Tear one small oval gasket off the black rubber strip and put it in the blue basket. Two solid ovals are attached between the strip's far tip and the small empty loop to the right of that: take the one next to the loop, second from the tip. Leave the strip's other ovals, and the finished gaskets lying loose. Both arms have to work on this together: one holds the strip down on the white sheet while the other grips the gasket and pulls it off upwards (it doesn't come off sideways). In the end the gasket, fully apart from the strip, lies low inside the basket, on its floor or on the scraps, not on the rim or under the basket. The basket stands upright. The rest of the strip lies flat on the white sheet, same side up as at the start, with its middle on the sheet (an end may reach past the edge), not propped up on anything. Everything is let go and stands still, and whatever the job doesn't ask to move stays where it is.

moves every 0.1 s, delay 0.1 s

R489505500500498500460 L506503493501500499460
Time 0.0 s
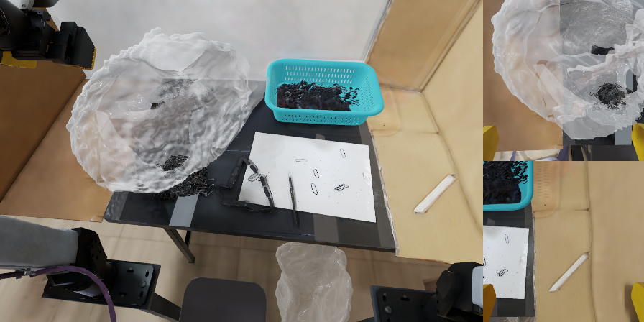C555 R597564330507588548599499487093 L421567349505590544599500488093

R478510500499496500460 L513507487502499499460
R467515501500494500460 L519510480504498498460
R463511500503494499472 L524506478507497498460
R463508500505495498481 L523505478509496498460
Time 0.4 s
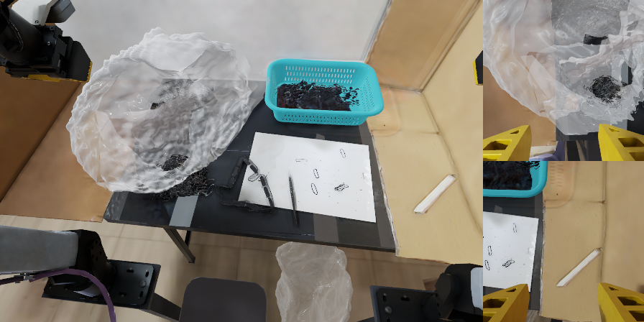C555 R589571330502590543600500495038 L426571345507590542599498487035

R476501501506499498495 L516502487508495499475
R477503503506499499500 L515506490507494498493
R474507504505499499500 L517508491508493498500
R466511504504497499500 L521513487508494498500
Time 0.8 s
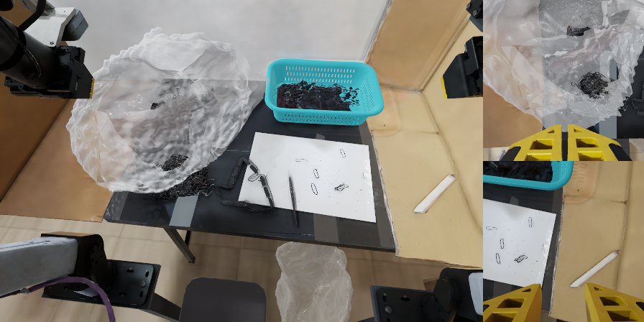C555 R578575329500590543600499502027 L433574338508588546599498487000

R474506504505498500500 L515506491508494498500
R477505505506500500500 L513505494508492498500
R474506505506499500500 L515508495508491497500
R466510505505497500500 L521514491508493497500
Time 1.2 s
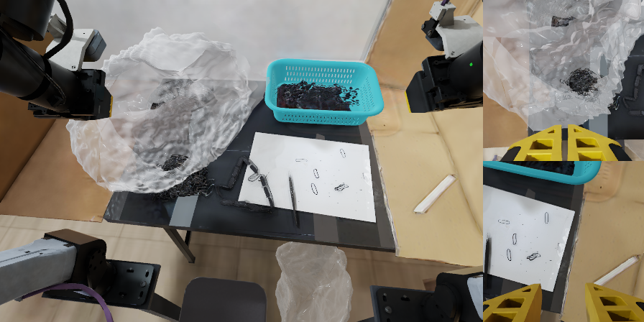C555 R567581330497591541600499510027 L440579333509586550599497487000

R474505505505498500500 L514508495508492497500
R476507507505499500500 L513507498509491497500
R473511508504499500500 L515509499510490496500
R465517508503497500500 L521515496509492497500
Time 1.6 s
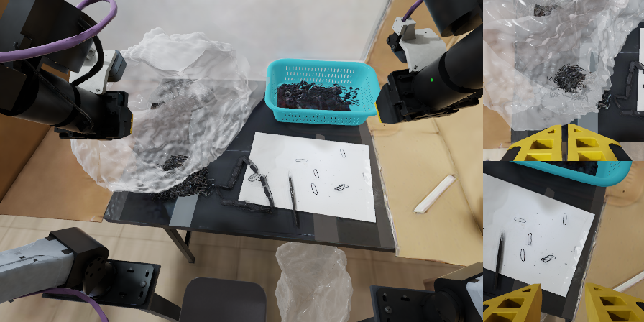C555 R557585330494590542599499517027 L447585329509585552599496488000

R473513508 L513509499509491496500
R474514510503499500500 L513507502510490496500
R472515511503498500500 L515510502510490495500
R465520511502496500500 L521515499510492495500
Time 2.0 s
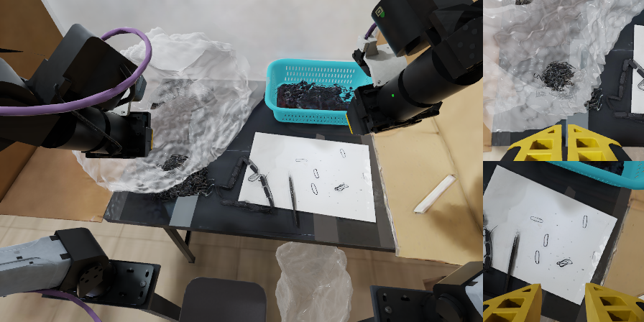C555 R547590330492591542597498523027 L453591326509582556599496490000

R472516510502497500500 L515510502509491495500
R472516510502497500500 L515510505509491495500
R470516510503497501500 L517513506509491495500
R464521510503495501500 L521519503509492496500
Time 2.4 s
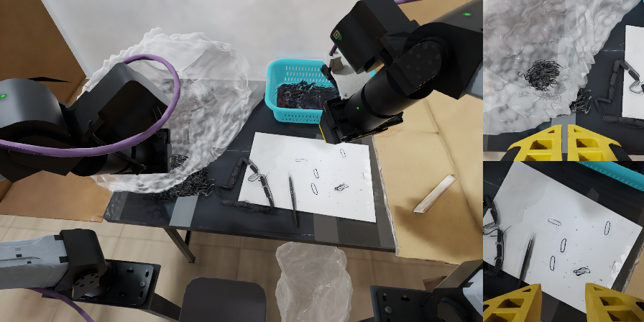C555 R537596331489591540595498530027 L460597324510579560599493492000

R472518509502497500500 L516513504508493496500
R472518510502497500500 L517512506509492495500
R470518512503497501500 L518513507510492495500
R464522512502495501500 L522520506509493496500
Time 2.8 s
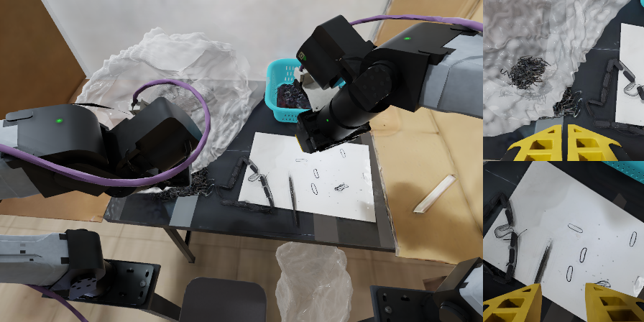C555 R528603332487591538593499536027 L466604323509577563600492495000

R471518510502497501500 L516515506508494496500
R471519511502496501500 L517513509509494495500
R469519512503496502500 L519514510510494494500
R463523513502494502500 L521521510509495495500
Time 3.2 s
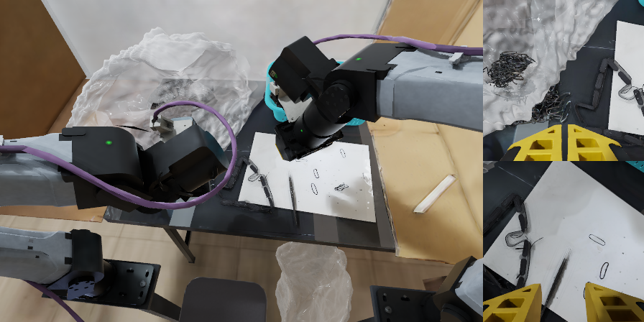C555 R520611334485592537591498541027 L472612323509574566600491497000

R469518511502495501500 L516515508508496496500
R469517513502494502500 L516513511509496495500
R469513516503494503500 L516512512509496494500
R467512517504493504500 L514515512508496496500
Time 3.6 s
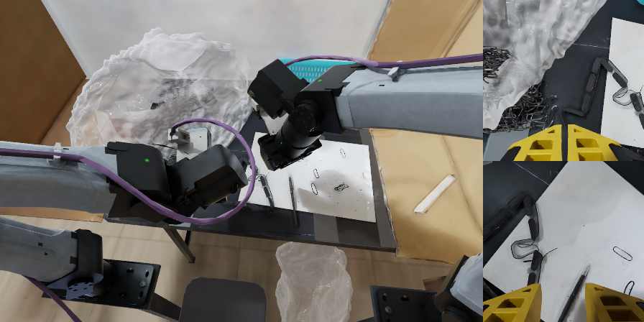C555 R513620336485593534589497546027 L477619325509571569599489499000

R468511514503493504500 L512513511508496497500
R472508511503493504500 L511508510508496496500
R474504511503494504500 L508506510507497497500
R477502511502495504500 L505504509506497497500
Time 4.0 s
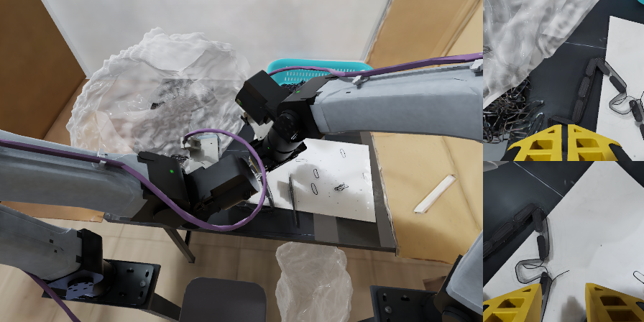C555 R508627338484593534587496549027 L481625327509569572599487500000

R479502510502495504500 L503503508506497498500
R481502508501495504500 L501503508506497499500
R482502507501495504500 L499504508505497500500
R482503507501495503500 L498504508505497501500
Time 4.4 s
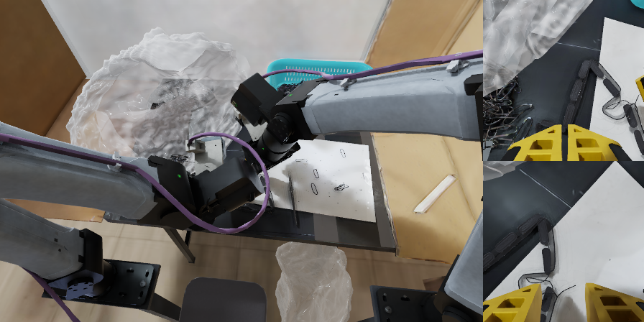C555 R505629340483592534586497551026 L484627328511567573599484500000

R482503507501496503500 L498504508505498501500
R484500506501496503500 L497502506505498501500
R485498505501497503500 L496500505504498502500
R486496504501497504500 L495498505504498502500
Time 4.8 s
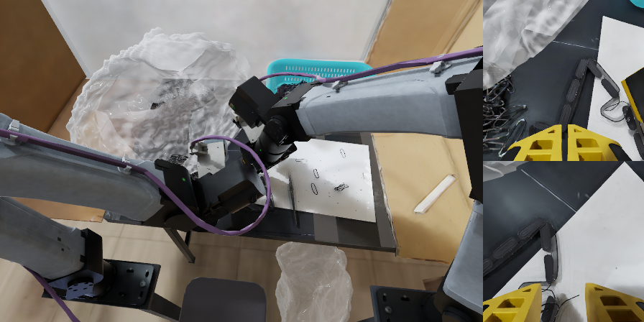C555 R504631341483592534585497553026 L485628329512566574598482500000

R486496504501497504500 L495499505504498503500
R487497504501497503500 L495499505504498503500
R488497503500497503500 L494499505504498503500
R490497502500498502500 L495498504503499502500
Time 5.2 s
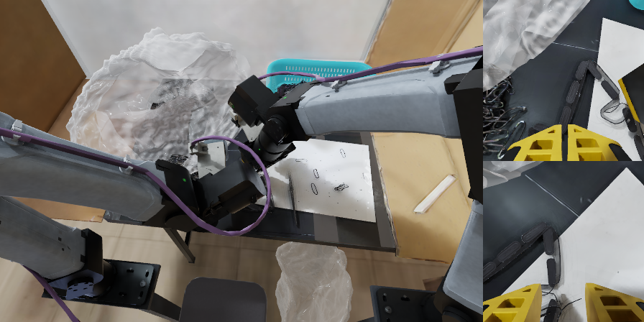C555 R503631342482592534585497553026 L485628329511566574598482501000

R493498501 L496499503
R497499500 L497500502
L498500501
hold
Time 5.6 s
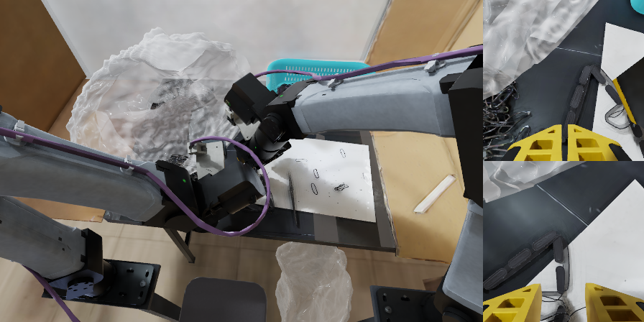C555 R500630342479592534584499555026 L484628330510564576599484501000

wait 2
R500504499 L501500500500500500506
R499508498 L502501501
R499514498 L504502502
R499519497 L505504503
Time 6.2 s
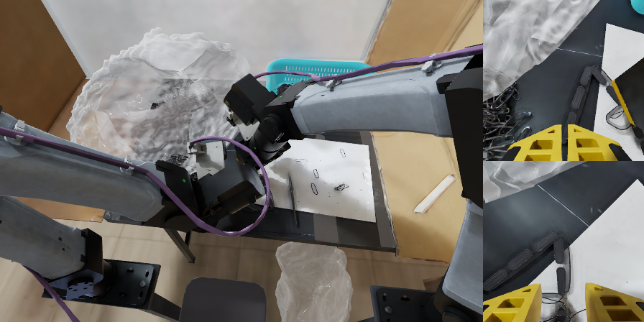C555 R500631342479592534584499555026 L484628330509564577599484501000

R501517496 L505504502
R504518495 L506503503
R506518495 L507503503
R506516495 L506502503
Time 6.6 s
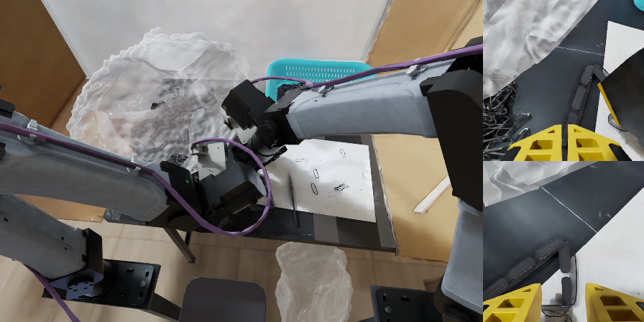C555 R498633343478591535583499556026 L484630331509564576599485501000

R507517494 L507503502
R507517494 L507503502
R507517494 L507505502
R507517494 L506506502500499499500
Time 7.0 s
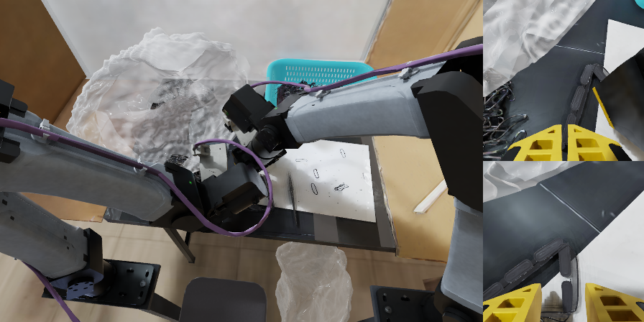C555 R498636343477591535583499556026 L484631331509564577599485501000

R507516494 L506505502
R508515494 L505504502
R508514494 L505500502
R508513493 L505499501
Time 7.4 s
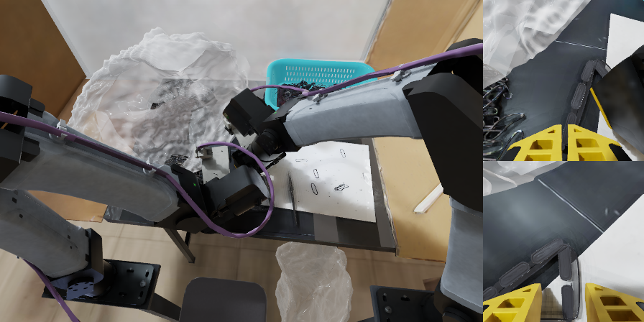C555 R498638343477591535583499556026 L485633331508564576599486501000

R508511493499501498495 L504499501
R508510493499501498495 L504499501
R508510494498501498491 L504499501
R507509494498501498491 L504498501
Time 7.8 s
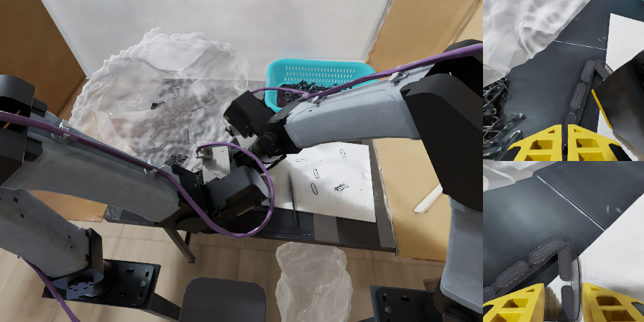C555 R498639342477591535583499556021 L485634331508564576599486501000

R506507495499501498491 L504497501
R505506496499501499493 L504497501
R506506496498501498494 L502498501
R507506495498501498495
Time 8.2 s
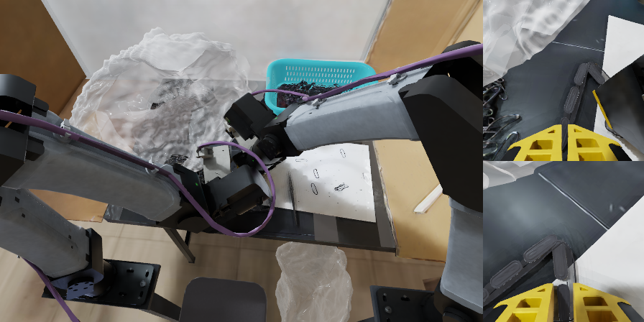C555 R498639342476590536583500556009 L486633332508564577599485502000

R508506495497501497495
R507505495498501497495
R507505495497501497495
R507505495497501497506
R507505495497501497500
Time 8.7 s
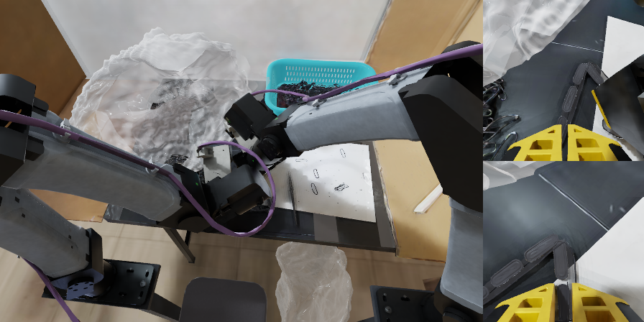C555 R498639342476590536583500556008 L486633332508564577599484502000

R507505495497501497500
R507505495497501497500
R507505495498501497500
R506504496498501498500
R506505496498501498500
R506504496
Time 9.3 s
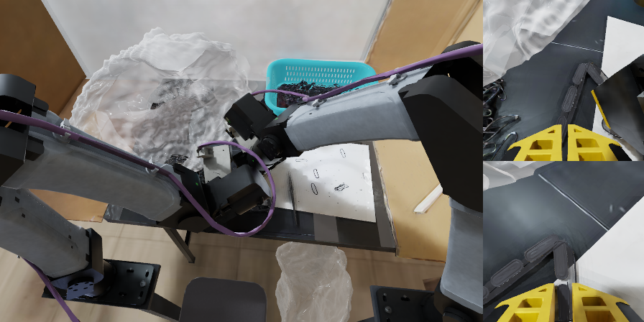C555 R498639342476590536583500555008 L486633332508564577599484502000

R506504496
R506504496
R506504496
R506504496
R506504496
R506504496
R506504496
R504502498
R501500499
R502499499 L501501499
R503498499 L502501499
R507498499 L505502498
R510498499 L507503497
R513498498 L508504497
R515498496498499498500 L508505497
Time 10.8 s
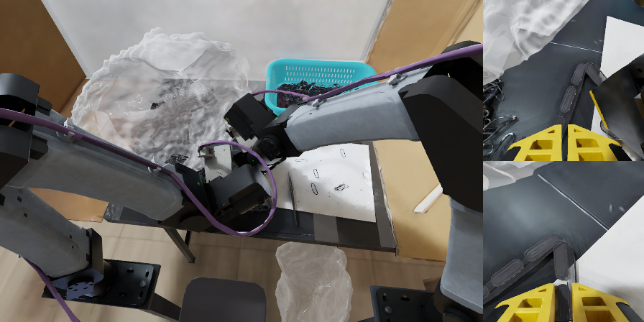C555 R498639342476590536583500555008 L486633332508564577599484502000

R514498496498499498500 L506506497
R512498497 L505506497
R509498499 L504507497
R508498499 L503507497
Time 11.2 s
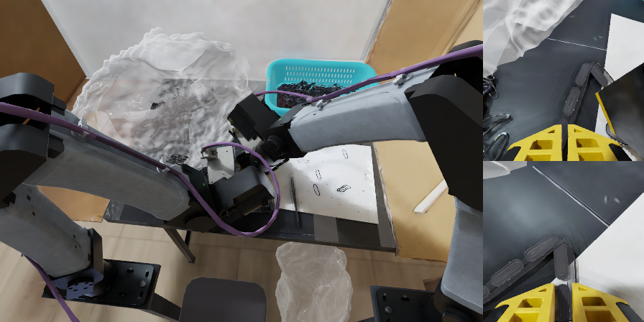C555 R500639342476590536584500555008 L487635332508564576599485503000

R508498499 L502507496
R508498499 L500507495
R508498499 L497508493
R507498499 L494510492
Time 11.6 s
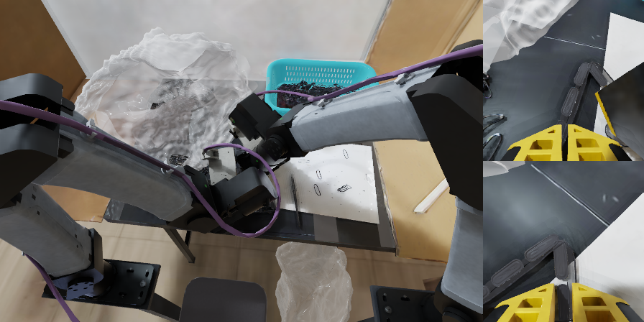C555 R500639342476591535583501555008 L488635332508564577598483503000

R504497499 L492510492
R501496500 L492510493
R499495500 L494508494
R498494501 L494508494
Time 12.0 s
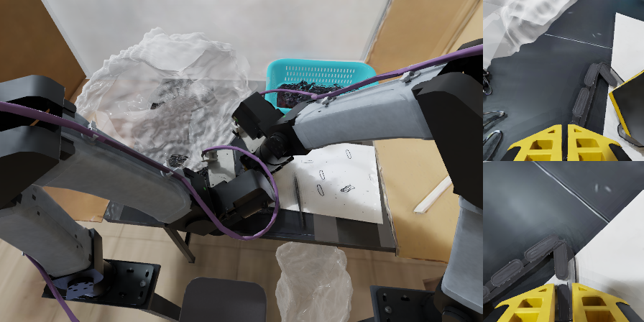C555 R502639341478592533583500556008 L488636332509563577598482503000

R497494502 L494508494
R496493503 L494508494499501503500
R495492503 L495507495
R495491503 L496505496
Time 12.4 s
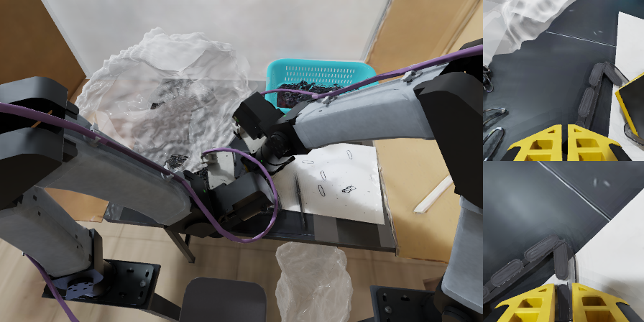C555 R503639340479592532583499556008 L488637331509563577598482503000

R495490504 L496505496
R494489504503500502500 L496505497
R494487504503500502500 L496505497
R494486504503500502500 L496505497
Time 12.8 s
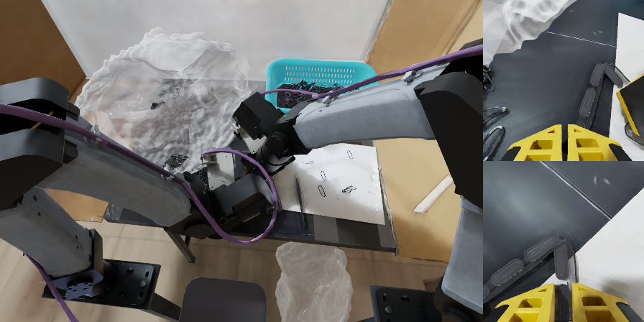C555 R503639340479592532583500556008 L488637331509562578598482503000

R494485505503500502500 L496505497
R493484505503500502500 L497504498
R493484506503500502500 L497504498
R493484506503500502500 L497504498
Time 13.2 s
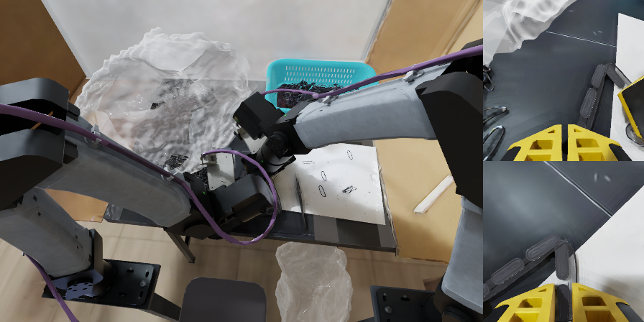C555 R504639340479593531583500556008 L488637331509562578598482503000

R493484506504500502500 L497504498
R492484507504500502500 L497504498
R492485507504500503500 L497504498
R492484507504500503500 L497504498
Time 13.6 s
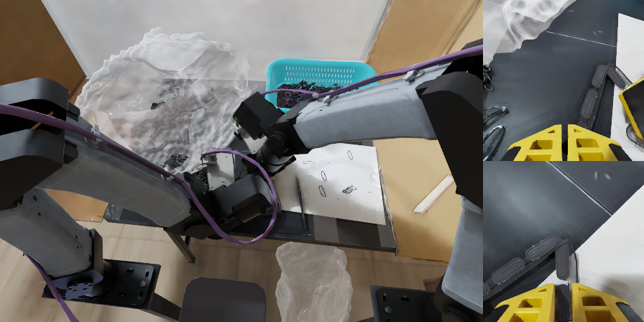C555 R504639340480593531583500556008 L488637331509562578598482503000

R492485507504500503500 L497504498
R492485507504500503500 L497503498
R493487507505500503500 L497503498
R492489508505500503500 L497503498
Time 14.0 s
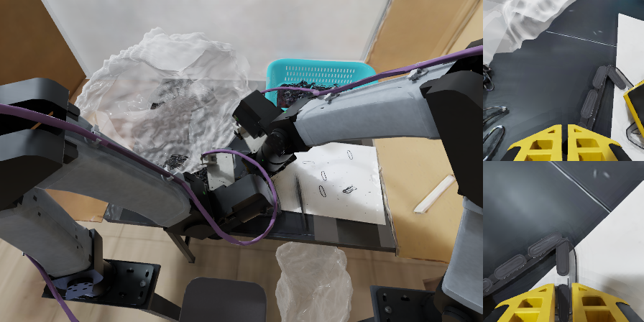C555 R504638339481594530583499556008 L488637331509562578598482503000

R490491510505500504500 L497503499
R490493510505501504500 L497503499
R490494510504500504500 L497503499
R491495508504500504500 L497503498
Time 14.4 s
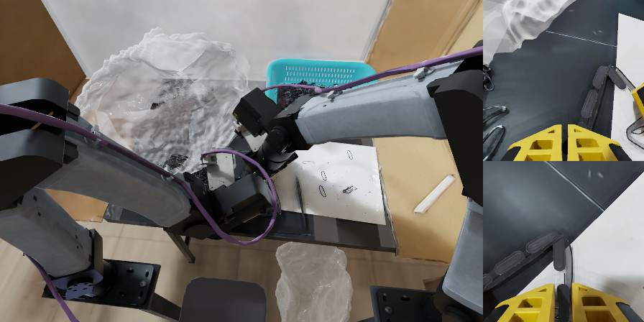C555 R505637339481593531583498556008 L488637331509562578598482503000

R492496507503500504500 L497503498
R494498505502500503500 L497503499
R497500503 L497503499
L497503499
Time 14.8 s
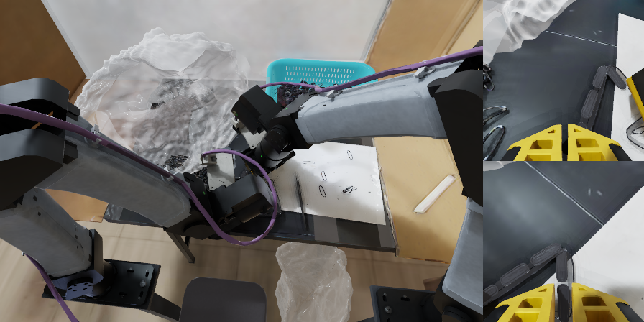C555 R503636341479592533583499556008 L488637331509562578598482503000

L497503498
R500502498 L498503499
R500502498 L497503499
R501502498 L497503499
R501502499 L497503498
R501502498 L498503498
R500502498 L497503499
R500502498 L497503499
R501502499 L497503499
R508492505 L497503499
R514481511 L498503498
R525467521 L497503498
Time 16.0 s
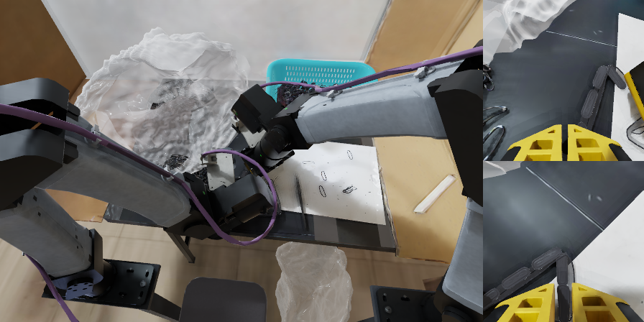C555 R503635342478591534583499555008 L488637331509562578598482503000

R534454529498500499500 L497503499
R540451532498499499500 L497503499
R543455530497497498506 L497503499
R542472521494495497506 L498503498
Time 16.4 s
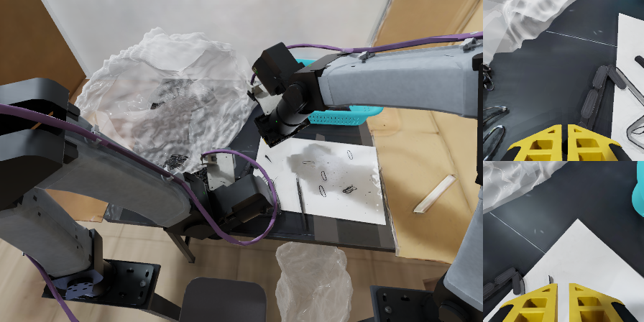C555 R511624354479590538586499552004 L488637331509562578598482503000

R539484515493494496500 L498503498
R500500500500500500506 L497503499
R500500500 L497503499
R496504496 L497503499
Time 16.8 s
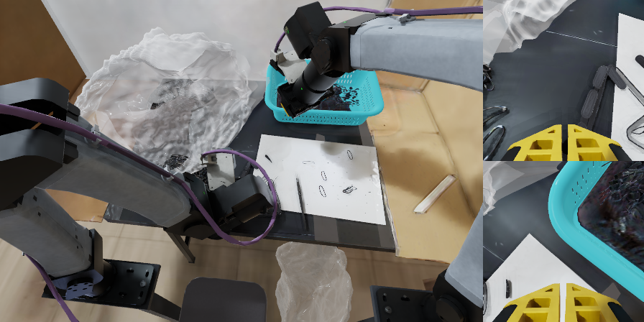C555 R523614365480590540586497550000 L488637331509562578598482503000

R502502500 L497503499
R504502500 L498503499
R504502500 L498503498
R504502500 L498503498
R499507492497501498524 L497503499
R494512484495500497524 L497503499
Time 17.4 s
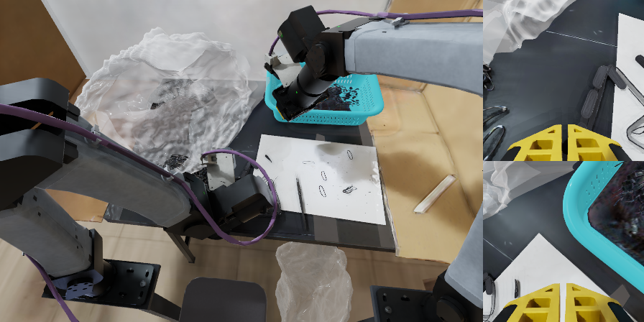C555 R520614363479589539586498552005 L488637331509562578598482503000

R487520473492500495514 L497503499
R484527465489500494500 L498502499
R488529466488500493500 L498503498
R495535468487501492500 L498503499
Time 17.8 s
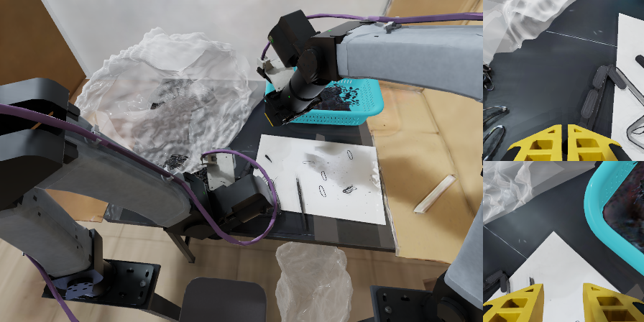C555 R515615359478590537585499553023 L488637331509562578598482503000

R501539473487502491500 L497503499
R502542474487502490500 L497503499
R502542474487501490500 L498503499
R503537476489501490500 L498503498
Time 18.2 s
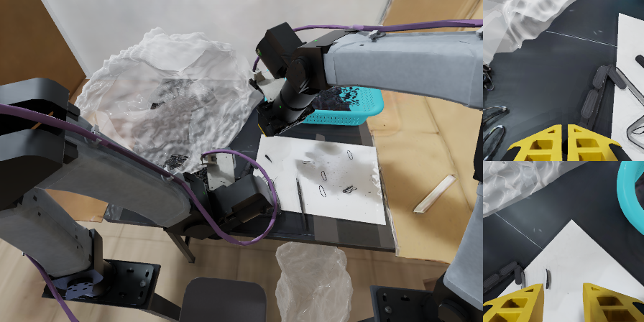C555 R512619355479592532585501553023 L488637331509562578598482503000

R505534479490501491500 L498502499
R507532482490501491500 L497503499
R507533482490501491500 L498503499
R507534482490501491500 L498503499
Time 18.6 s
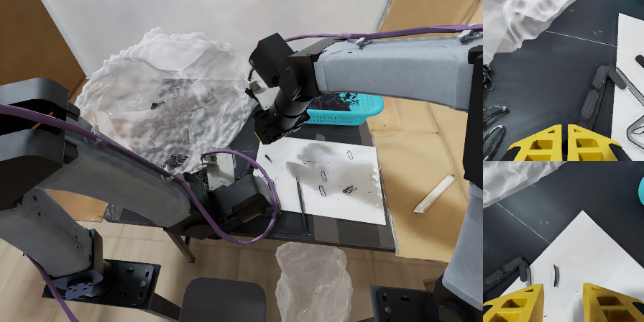C555 R511622352481594529585501553023 L488637331509562578598482503000

R506532482491500492500 L498502499
R506531482491500492500 L497503499
R507528483492500492500 L498503499
R507526484492500492500 L498503499
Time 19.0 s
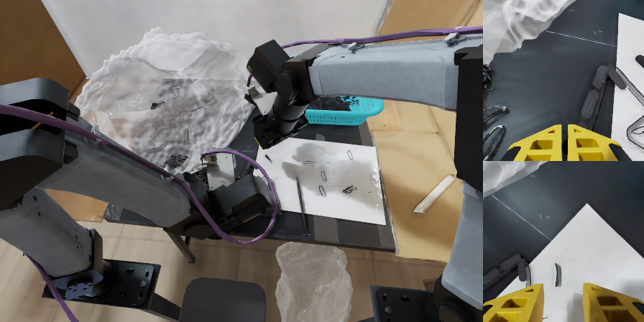C555 R510625351482595526585501553023 L488637331509562578598482503000

R507525485493501493500 L498503498
R507524485493501493500 L498503499
R508524485493501493500 L497503499
R507523486493500493500 L497502499
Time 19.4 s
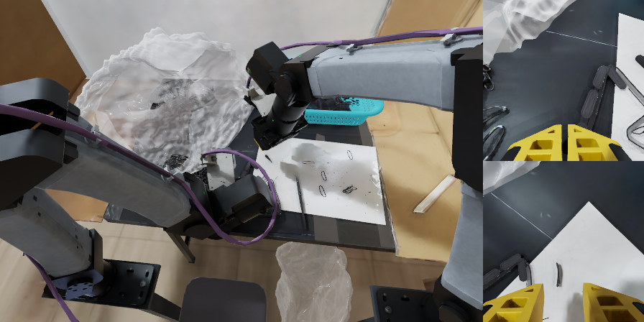C555 R510626351482595526585501553023 L488637331509562578598482503000

R507521487494500493500 L498503499
R507513491495500495500 L498502499
R505505495498501497500 L498503498
R502499499 L498503499
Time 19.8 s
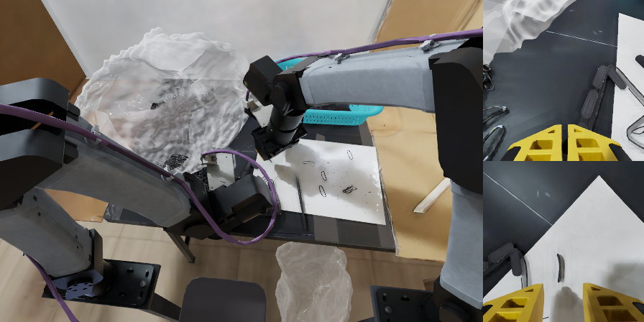C555 R511632348487597520585500553023 L488637331509562578598482503000

L497503499
L498502499
L498502499
L498503499
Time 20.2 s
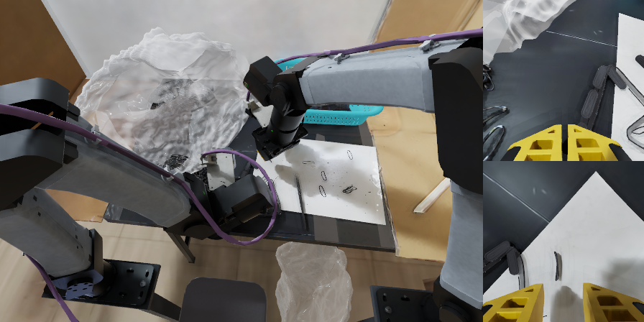C555 R512632347489597520585499553023 L488637331509562578598482503000

L498503499
L498503499
L498502499
L497502499
L498503499
R497504501500499501496 L498503499
R495509500 L498503499
R495514500500498502500 L498502499
R495520500500497502500 L498502499
R495521502501498502500 L498503499
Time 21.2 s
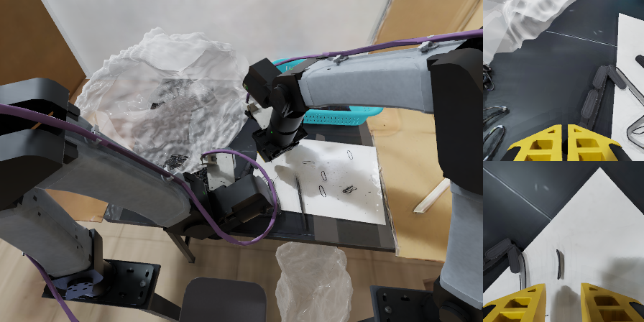C555 R512633346489597519585499553020 L488637331509562578598482503000

R494518504501498502500 L497503499
R493513506502498503500 L498502499
R492511506502498503500 L498503499
R493511505502498503500 L498502499
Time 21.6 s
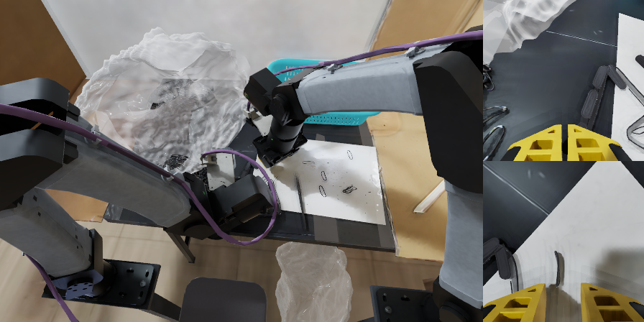C555 R512637346490598519585499553020 L488637331509562578598482503000

R494511504502498503500 L498502499
R495510503501498503500 L498503499
R495509503501498503500 L498503499
R494507504501498503495 L498502499
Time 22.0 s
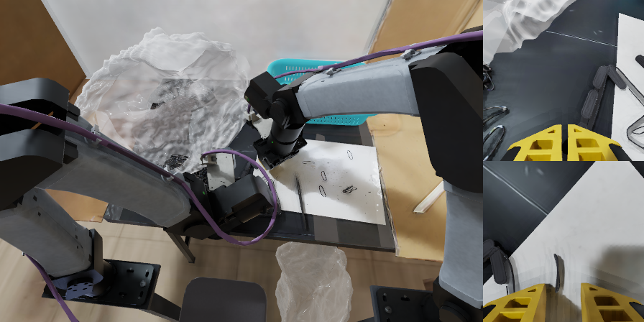C555 R513639346489598519585499553020 L488637331509562578598482503000

R494506504501498502495 L498502499
R494506504501498502492 L497503499
R494505504501498502493 L497503499
R494505504501498502494 L498503498
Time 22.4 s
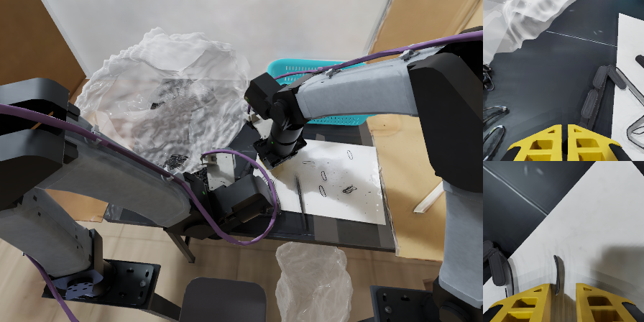C555 R512639346489598519585499553011 L488637331509562578598482503000

R495504503501498502495 L498503498
R496504502501498502495 L498503499
R498504501 L497502499
R500504500 L498502499
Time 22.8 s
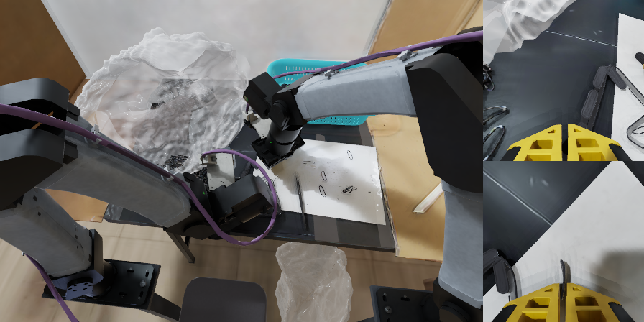C555 R511639347488597521584499554001 L488637331509562578598482503000

R501504499 L498503499
R501504498 L498503499
R500504499 L498502499
R498504499 L498503499
R496503500 L498503499
R494503501 L498503499
R492503502 L497503499
R489503503 L498502499
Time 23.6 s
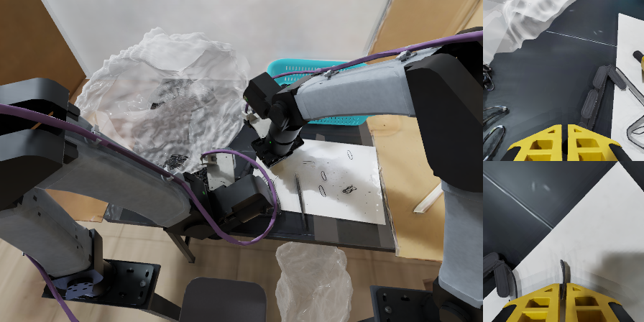C555 R511640348487597522584499555001 L488637331509562578598482503000

R488504502 L498502499
R489504500 L498502499
R492504498 L498503499
R495504496497501499500 L498503499
